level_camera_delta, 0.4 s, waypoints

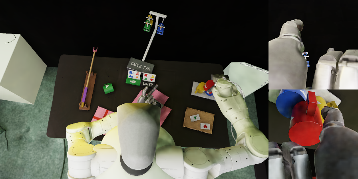R 476 1184 457, 1 100 0, -46 1 -89, 73, tips -41 -55 204, -39 -138 204, -16 -76 100, 4 -80 92, 22 -87 79. L 92 1101 409, 34 -80 50, 77 54 34, 70, tips -44 66 199, -43 149 198, -12 79 98, 5 80 91, 25 86 80. Camera 1310, -1 94 34, 100 1 0

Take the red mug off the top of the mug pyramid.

R499500500500500500460t504491499i504509500m500500500 L500500500500500500502t500500500i500500500
